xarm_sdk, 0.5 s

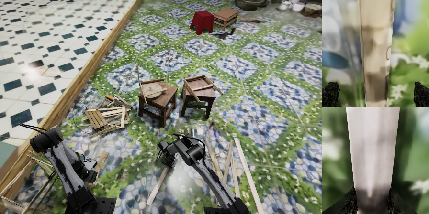R 325 -45 -281, 0 0 -100, -40 -92 0, 31. L 170 459 -219, 0 1 -100, -13 -99 -1, 77. Camera -87 15 843, 65 2 -76, 8 -100 3
right.set_servo_cartesian([325.1, -45.3, -280.5, 179.9, -0.2, -23.6])
right.set_gripper_position(282)
left.set_servo_cartesian([169.6, 459.4, -218.8, -179.7, -0.1, -7.3])
left.set_gripper_position(692)

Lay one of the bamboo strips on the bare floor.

right.set_servo_cartesian([326.1, -44.3, -280.4, 180.2, -0.3, -23.6])
right.set_gripper_position(163)
left.set_servo_cartesian([170.4, 460.5, -237.3, -179.5, -0.5, -6.9])
left.set_gripper_position(643)
